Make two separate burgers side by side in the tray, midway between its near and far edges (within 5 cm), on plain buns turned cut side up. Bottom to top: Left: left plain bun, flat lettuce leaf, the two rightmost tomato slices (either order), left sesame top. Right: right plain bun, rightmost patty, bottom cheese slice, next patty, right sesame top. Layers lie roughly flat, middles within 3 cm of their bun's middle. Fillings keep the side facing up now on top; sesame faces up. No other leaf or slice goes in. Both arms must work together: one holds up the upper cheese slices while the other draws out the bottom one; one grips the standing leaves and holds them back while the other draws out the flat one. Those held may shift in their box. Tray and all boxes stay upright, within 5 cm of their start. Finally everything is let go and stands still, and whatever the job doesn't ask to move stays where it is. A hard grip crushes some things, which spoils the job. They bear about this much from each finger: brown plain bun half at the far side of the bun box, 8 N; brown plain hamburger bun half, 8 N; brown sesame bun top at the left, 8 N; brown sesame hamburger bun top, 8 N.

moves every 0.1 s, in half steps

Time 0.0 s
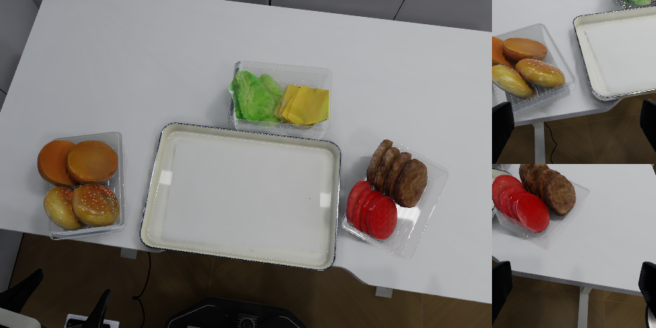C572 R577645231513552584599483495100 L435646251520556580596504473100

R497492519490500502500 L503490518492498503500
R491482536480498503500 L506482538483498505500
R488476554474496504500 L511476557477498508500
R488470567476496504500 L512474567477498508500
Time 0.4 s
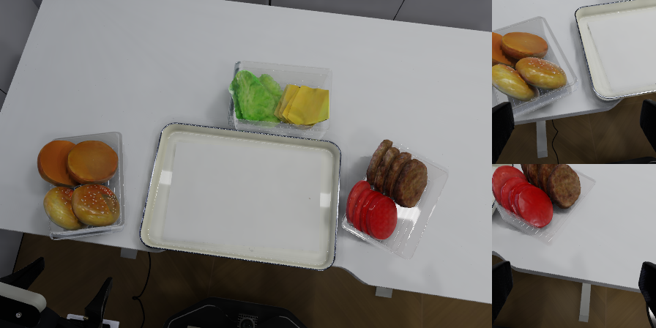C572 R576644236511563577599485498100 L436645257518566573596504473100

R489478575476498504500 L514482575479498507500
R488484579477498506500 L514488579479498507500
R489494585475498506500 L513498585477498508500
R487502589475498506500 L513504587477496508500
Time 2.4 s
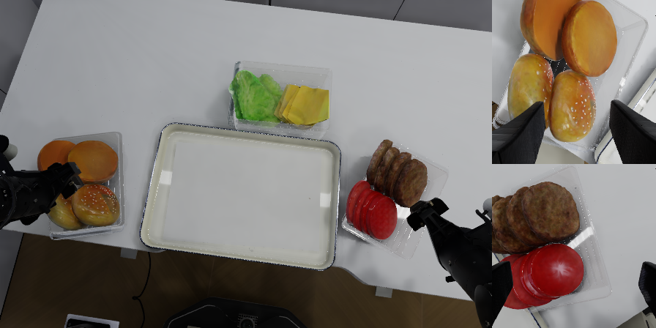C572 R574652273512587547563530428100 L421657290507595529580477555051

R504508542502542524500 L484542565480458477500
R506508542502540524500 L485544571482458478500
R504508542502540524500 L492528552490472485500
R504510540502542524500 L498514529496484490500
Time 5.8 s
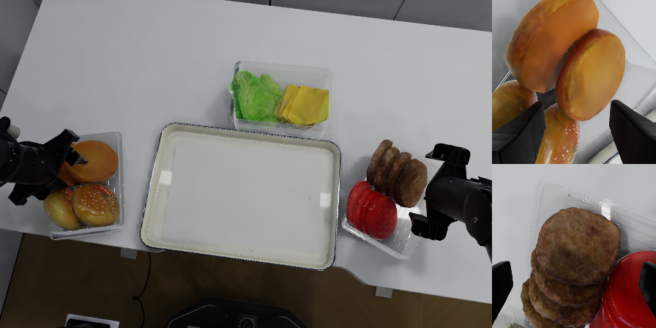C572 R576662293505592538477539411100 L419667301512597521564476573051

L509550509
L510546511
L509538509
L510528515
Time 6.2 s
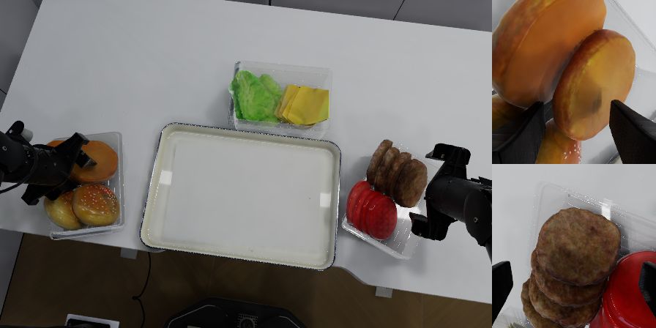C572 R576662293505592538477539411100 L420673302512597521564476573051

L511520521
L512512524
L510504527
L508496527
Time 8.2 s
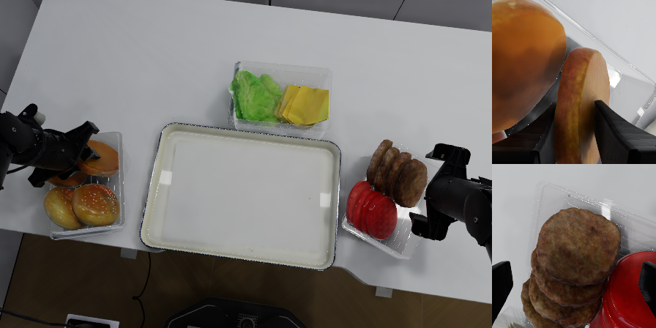C572 R576662293505592538477539411100 L423673309514597520572476565024

L500500500500500500495
L500500500500500502495
L500500500500500502495
L498500500500500500495
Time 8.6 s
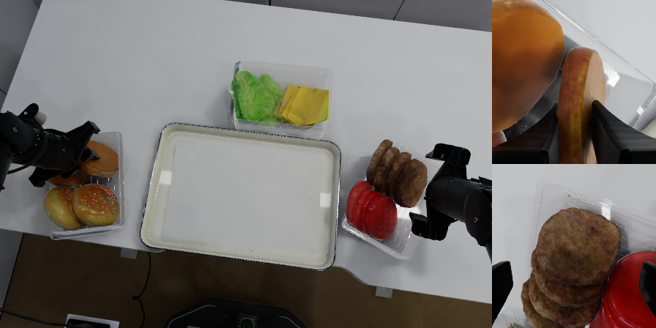C572 R576662293505592538477539411100 L423673309514597520572475565019

hold
hold
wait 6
L502474498
L504448497
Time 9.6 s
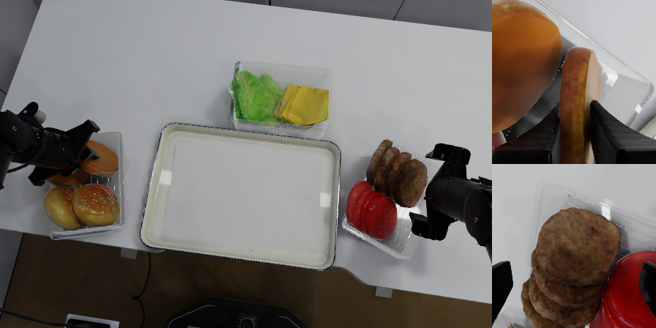C572 R576662293505592538477539411100 L423673309515597521572475564017

L504428497
L504416497
L504412497507498503500
L504412497509496503500
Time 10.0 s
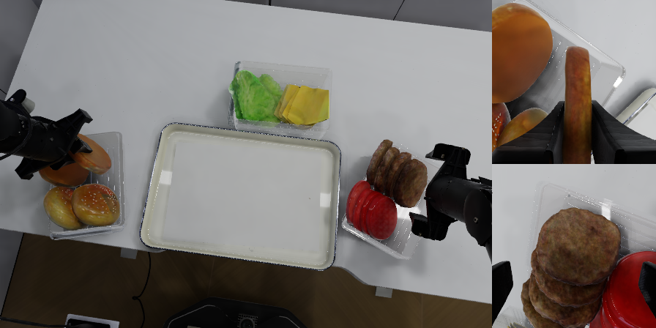C572 R576662293505592538477539411100 L424660309515597520573475564016

L502438500509496503500
L502464500506498501500
L502484500
L500488500
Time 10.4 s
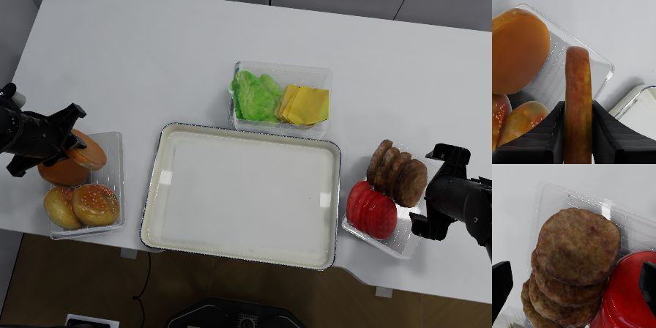C572 R576662293505592538477539411100 L424656308514597522573475564016

L500488500
L500488502
L500490502
L500492502
L500496500
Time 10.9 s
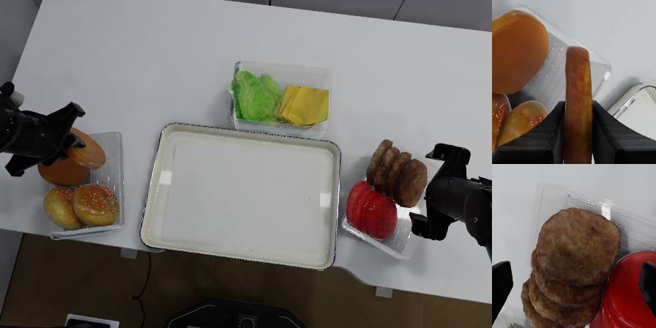C572 R576662293505592538477539411100 L424654309514596523572474564016

hold
hold
hold
L518500497503512508500
L536498496507526517500
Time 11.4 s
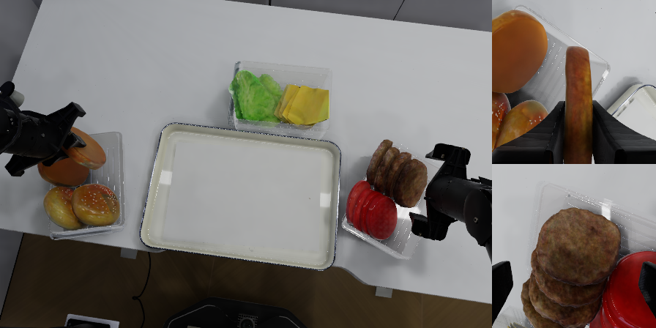C572 R576662293505592538477539411100 L425654308513596524575475562016

L548498495510536523500
L552502496512540524500
L550502496512540524500
L550502496514540526500
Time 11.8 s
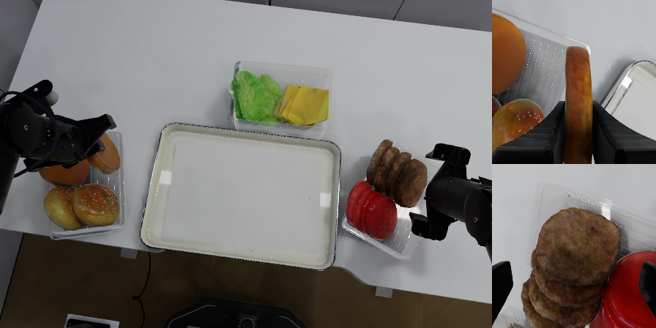C572 R576662293505592538477539411100 L434653307506596527589482543016

L550502496514540526500
L552502496514540526500
L552502496512540526500
L552500498512540524500
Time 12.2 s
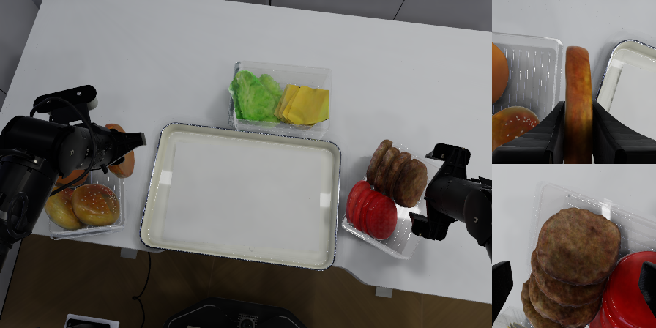C572 R576662293505592538477539411100 L444652306499594533598494520016

L550500498514540524500
L550502498514540524500
L552502496514540524500
L552504496514540524500
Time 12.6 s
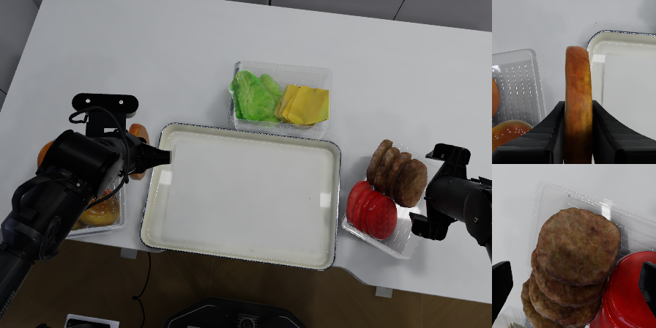C572 R576662293505592538477539411100 L451652305495592539600506499016

L552504496514540524500
L552506498514540524500
L552506498514540524500
L552508498514540524500
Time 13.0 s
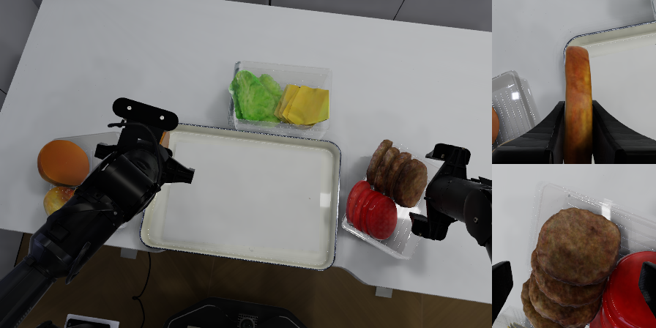C572 R576662293505592538477539411100 L460652304493588548595520478016

L556514497512540526500
L560518497512540526500
L564522496510540527500
L566526494510540527500
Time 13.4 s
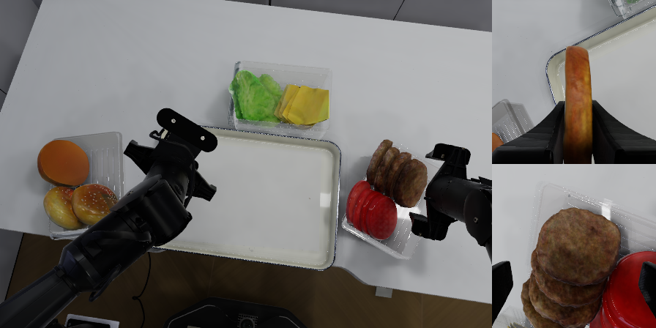C572 R576662293505592538477539411100 L471652303493582557583536457016

L566528494510540527500
L568528496510540527500
L566530496511540529500
L568530494513542528500
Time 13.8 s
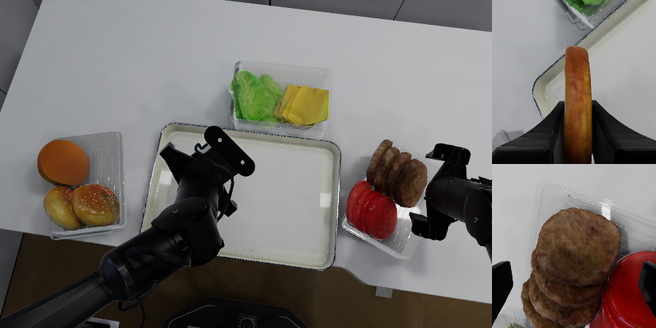C572 R576662293505592538477539411100 L481655302495578563566550444016

L568530496513544528500
L570530495512544526500
L568532494511544529500
L569530491511542529500
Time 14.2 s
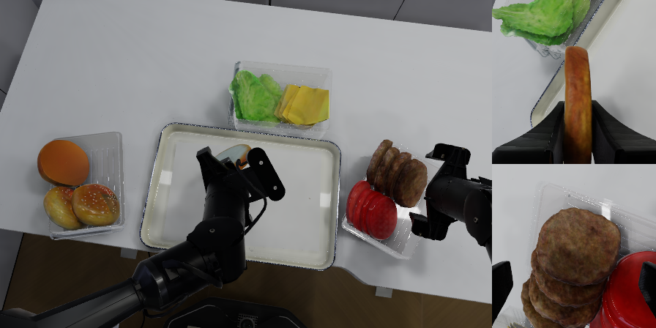C572 R576662293505592538477539411100 L492658301499573569544562435016

L572528493513542528500
L572526493512542526500
L572526493512544526500
L572526493512544526500
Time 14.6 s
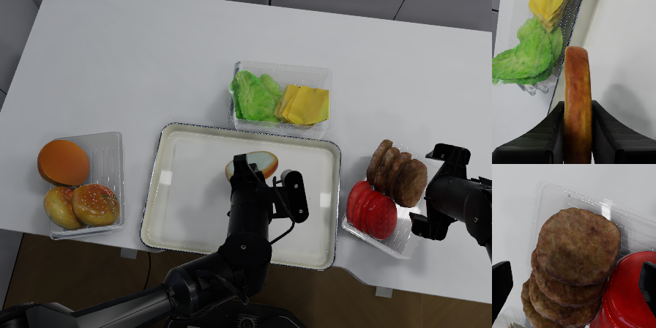C572 R576662293505592538477539411100 L501661300504569572522570432016

L570528493512544526500
L568528492512544526500
L546524495509530519500
L538528494506522515500
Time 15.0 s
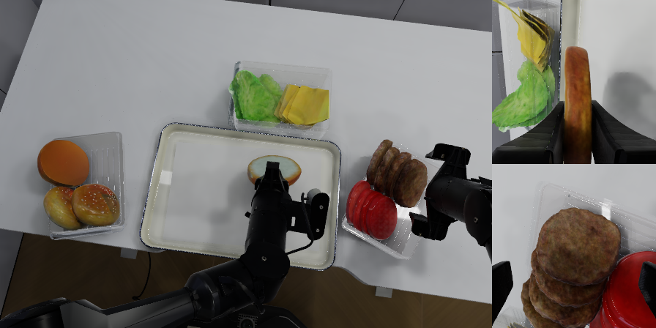C572 R576662293505592538477539411100 L512665299513565575497576435016

L532530497504516512500
L530532495504516510500
L521532495501512508500
L516532496501508504500
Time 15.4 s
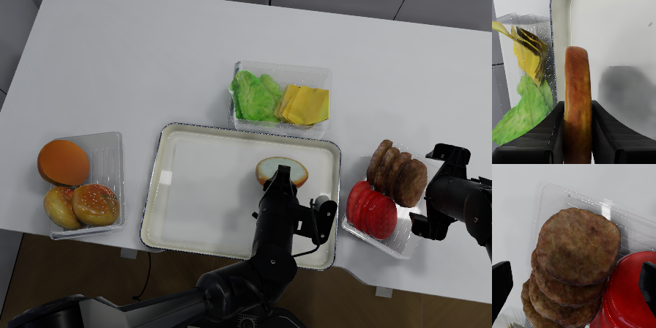C572 R576662293505592538477539411100 L515668299515564575490577437016

L508532497
L505534495
L501536496
L501536494
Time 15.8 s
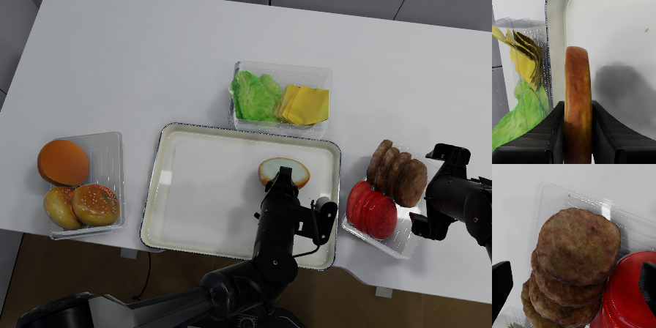C572 R576662293505592538477539411100 L516671299516563576491577437016

L501532494
L499526494
L499522494
L499520494
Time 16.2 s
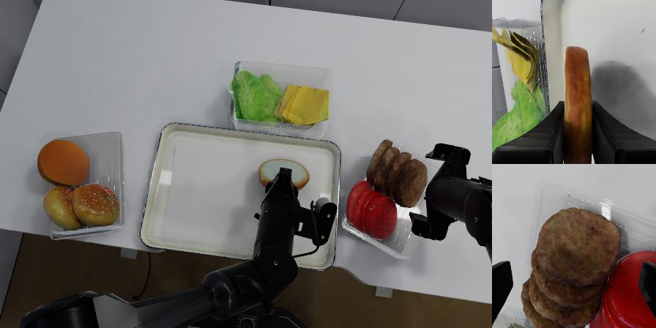C572 R576662293505592538477539411100 L516672299516563576491577437016

L499520494
L499520494
L499516494
L499510496
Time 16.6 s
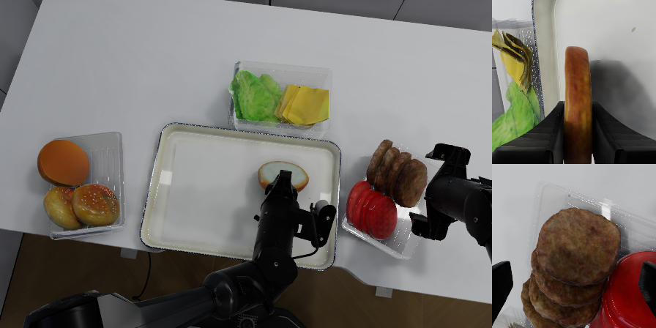C572 R576662293505592538477539411100 L516674298515564575489577437016

L500504498
hold
hold
L499510492500500502511
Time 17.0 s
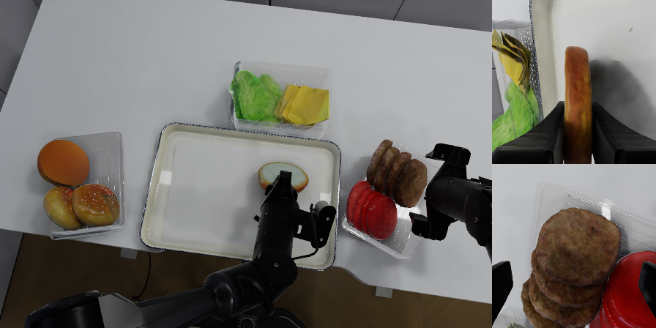C572 R576662293505592538477539411100 L516674298516564575489577437019

L498518484500500502511
L495524479500500500518
L492526477500498500513
L491520469490498502511
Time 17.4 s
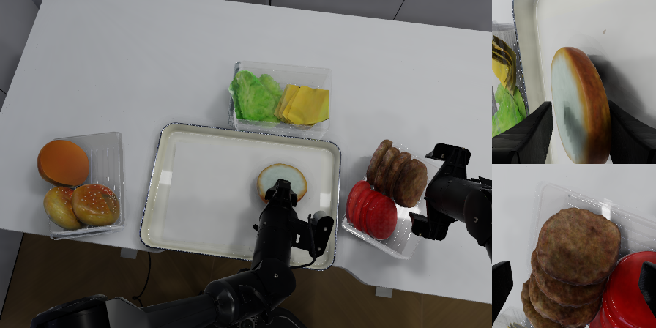C572 R576662293505592538477539411100 L516678294516565574488576436040

L490514461481498505505
L489494455473498506500
L488472449470498505500
L486432460479496497500
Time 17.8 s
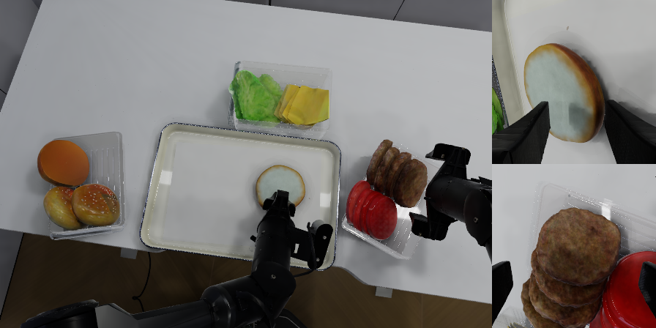C572 R576662293505592538477539411100 L514678287513575565485566427043

L475406471487494494500
L458418490490482487500
L445440500489470481500
L434462506486462476500
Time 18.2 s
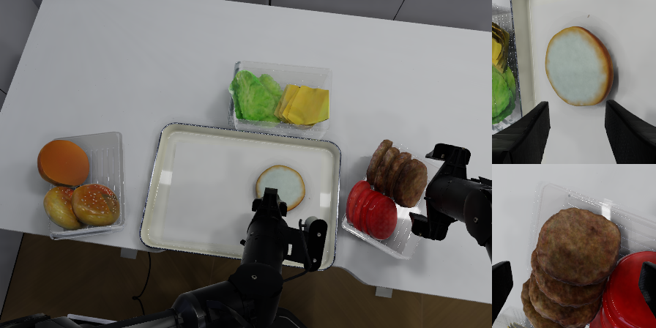C572 R576662293505592538477539411100 L509667285513577562496563422043

L421474512484458476500
L417480513484456474500
L419480513484458474500
L421480510484458472500
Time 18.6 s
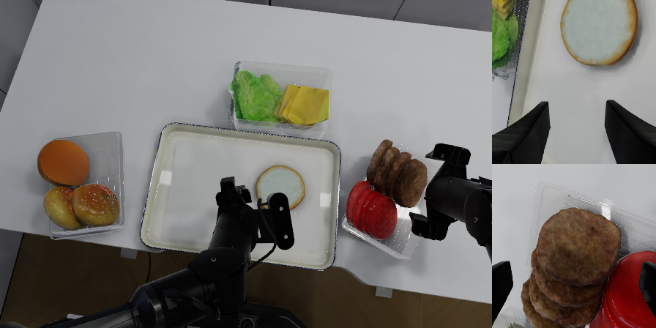C572 R576662293505592538477539411100 L495664287509581558522556420043

L421478510484458472500
L425478510483458470500
L427478509485460470500
L429480509485460470500
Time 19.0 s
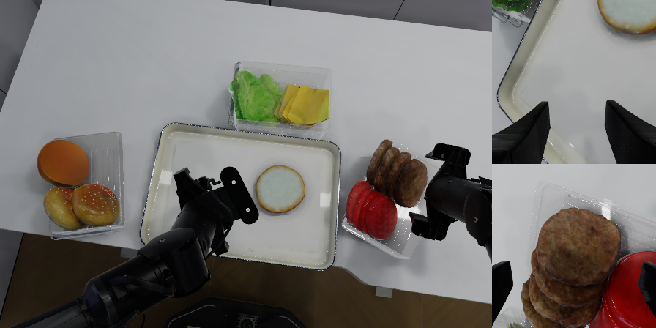C572 R576662293505592538477539411100 L482661289507584554547545424043

L431480509485460470500
L431480509485462470500
L431480509487464470500
L431480509487464472500
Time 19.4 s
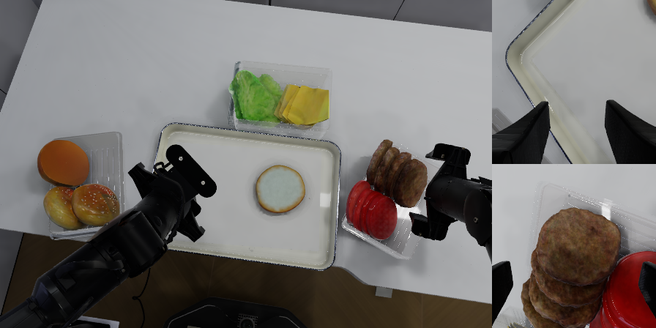C572 R576662293505592538477539411100 L469658292507587549570531435043

L432482508487464472500
L433482510487464472500
L429484509487464472500
L424486508487464472500
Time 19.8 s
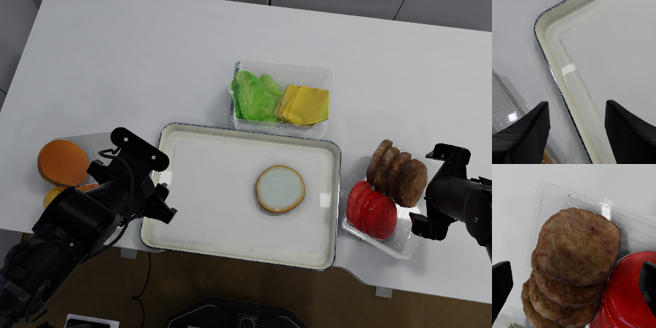C572 R576662293505592538477539411100 L456656294509589544586515452043

L422488506487464472500
L450490502493478481500
L450492504493478481500
L440492507490474477500
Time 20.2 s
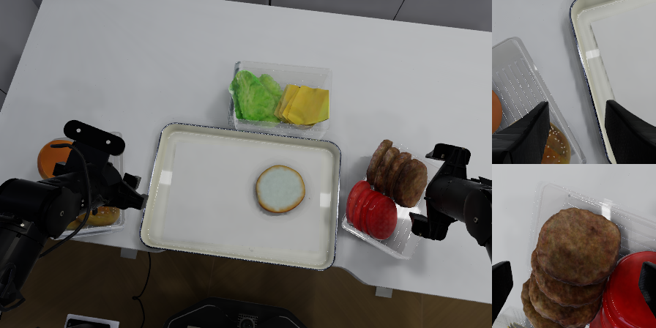C572 R576662293505592538477539411100 L444656296511590541594503467043

L454492505493480481500
L453492507493478481500
L441492513492474477500
L453492511493478483500
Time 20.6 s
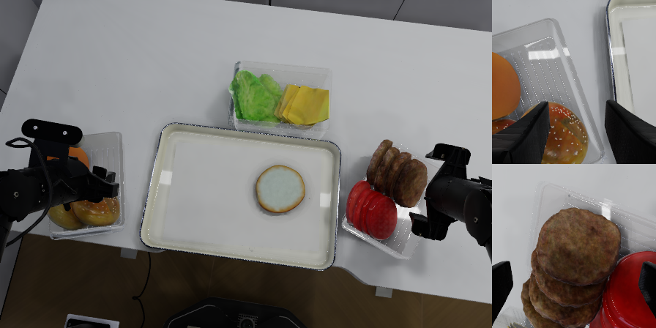C572 R576662293505592538477539411100 L434656296514591538598492482043

L452492514493478481500
L444492515492474477500
L455492513495480481500
L452492514495478481500
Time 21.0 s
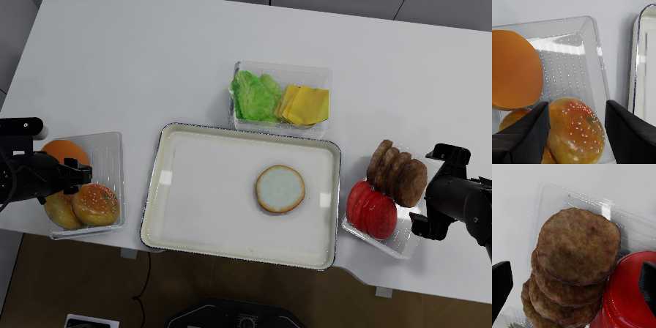C572 R576662293505592538477539411100 L425656297517592536598483497043

L442492517493474479500
L428494519492468475500
L432498519494470477500
L446498515497476478500
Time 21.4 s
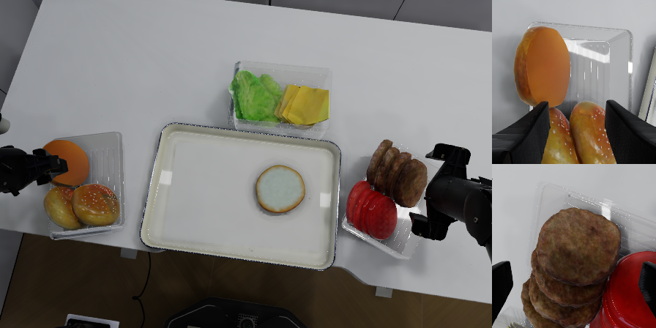C572 R576662293505592538477539411100 L413657299521592534595473516043

L458498515497482482500
L466498513498488486500
L472498513500490488500
L477496510500492490500
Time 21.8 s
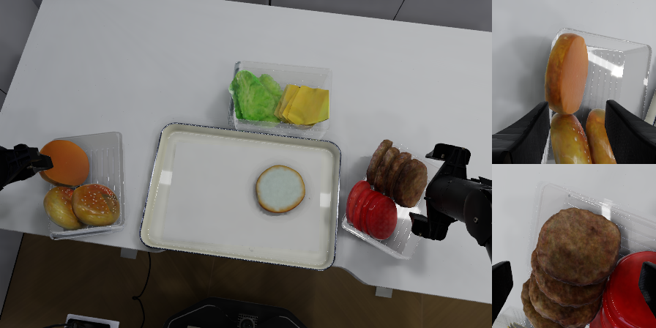C572 R576662293505592538477539411100 L406659300523592533591468526043

L481494511503494491500
L485494510503494493500
L485494510503494493500
L485494510503494491500
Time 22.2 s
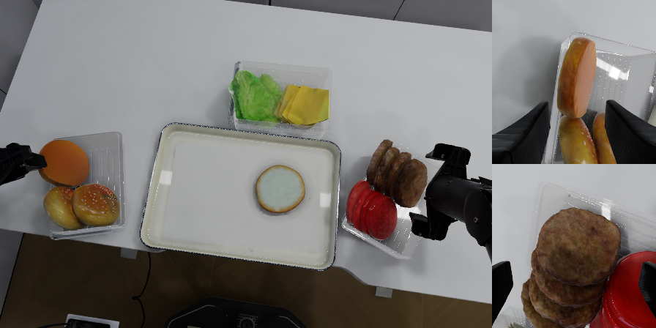C572 R576662293505592538477539411100 L403659301524591533589466529043

L485494510503494491500
L491492509503496493500
L497492509503498495500
L501490508
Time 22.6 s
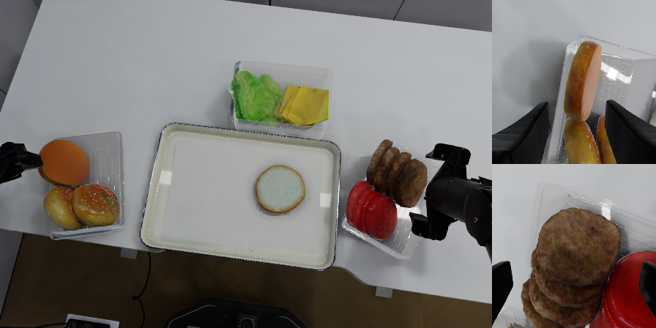C572 R576662293505592538477539411100 L402660301525591532588465531043

L501490508
L501490508
L501490508
L501492506
L501496504
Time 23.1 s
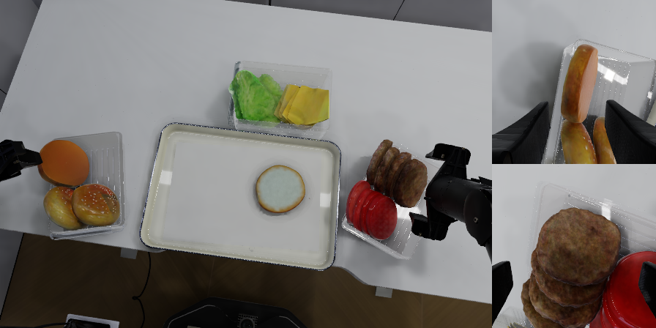C572 R576662293505592538477539411100 L402659302526591534588463532043

hold
hold
hold
hold
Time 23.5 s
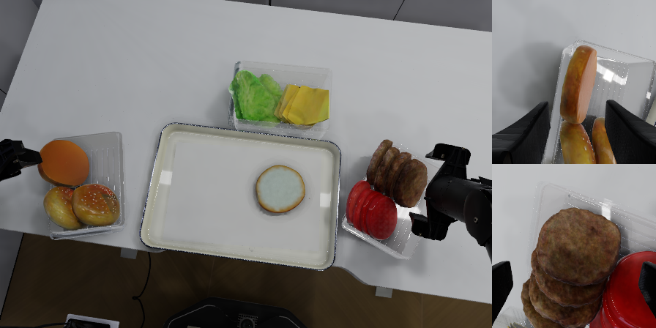C572 R576662293505592538477539411100 L402659302526590534587463531043

L507520509
L512538514500498500500
L515542516
L515544516
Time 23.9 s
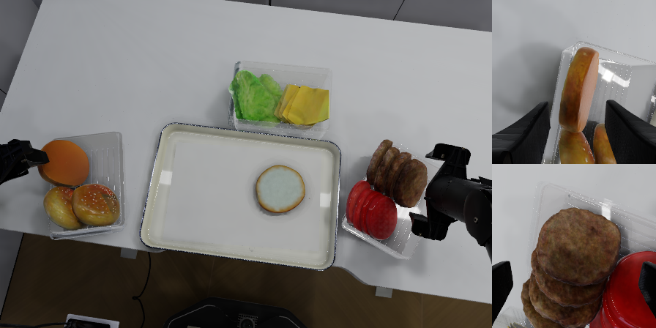C572 R576662293505592538477539411100 L403663304527590534587462532043

L512538514
L512534512
L512530510500498500500
L511526508
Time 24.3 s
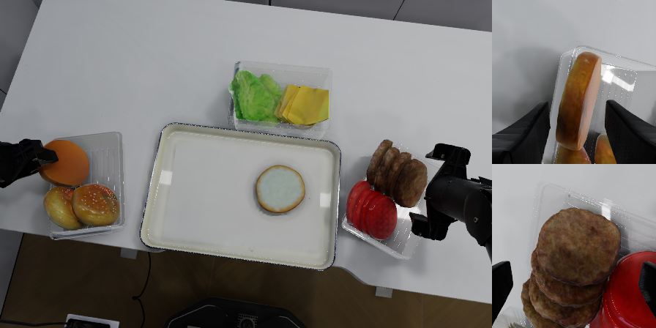C572 R576662293505592538477539411100 L405668306527590534587462533043

L509524507
L507518505
L509516505500500502495
L513514504500500502495
